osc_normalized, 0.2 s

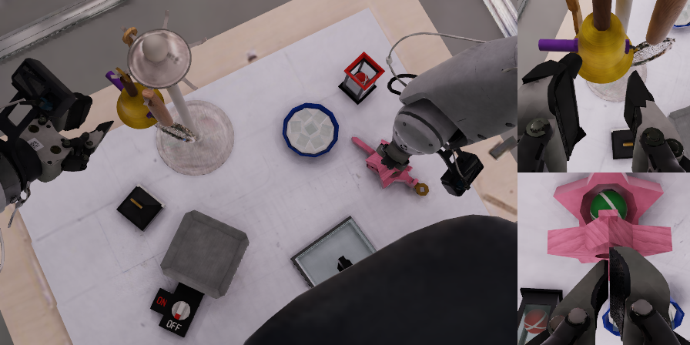R 322 -296 76, 0 0 -100, -40 92 0, 0. L 512 120 341, 30 -77 -56, -93 -36 0, 26. Camera 195 35 1134, 19 -10 -98, -45 -89 0

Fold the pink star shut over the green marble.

[-0.052, -0.014, -0.015, -0.001, 0.004, -0.001, 1.00, 0.000, 0.000, 0.000, 0.000, 0.000, 0.000, 0.56]
